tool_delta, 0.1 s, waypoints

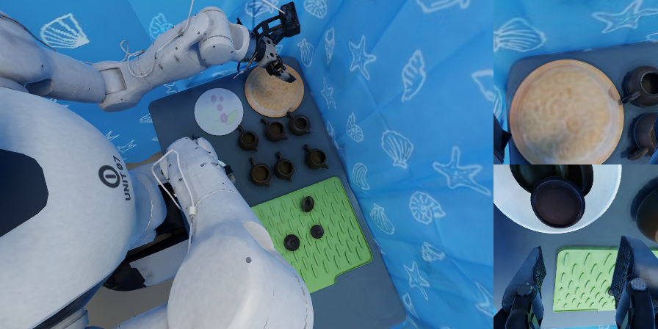R -76 715 78, 14 99 -4, 87 -11 49, 59. L 126 609 420, 80 57 16, 21 -2 -98, 120. Camera 821, 1 98 18, 100 -1 0

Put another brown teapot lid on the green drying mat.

R506496502500500501499
